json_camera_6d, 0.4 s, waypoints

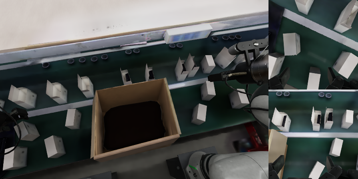R 357 -53 554, -9 1 100, 98 -16 9, 89. L -526 152 593, -8 33 94, 80 -54 25, 80. Camera 852, 0 -45 -89
{"right": {"position": [0.357, -0.053, 0.554], "rotation": [-0.160, -0.987, -0.005, 0.983, -0.160, 0.094], "gripper": 0.089}, "left": {"position": [-0.526, 0.152, 0.593], "rotation": [-0.590, -0.777, 0.220, 0.803, -0.539, 0.254], "gripper": 0.080}}

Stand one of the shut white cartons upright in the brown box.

{"right": {"position": [0.357, -0.053, 0.554], "rotation": [-0.160, -0.987, -0.005, 0.983, -0.160, 0.094], "gripper": 0.089}, "left": {"position": [-0.588, 0.169, 0.624], "rotation": [-0.652, -0.701, 0.288, 0.757, -0.583, 0.295], "gripper": 0.080}}
